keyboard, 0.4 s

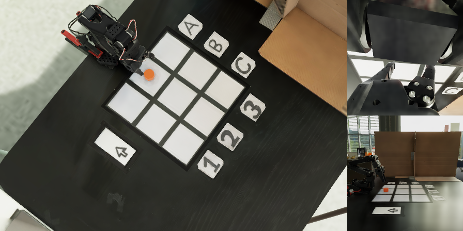R -79 1291 429, 26 94 -21, 54 4 84, 47. Camera 1360, 0 98 22, 100 0 0

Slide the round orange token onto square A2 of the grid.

esc
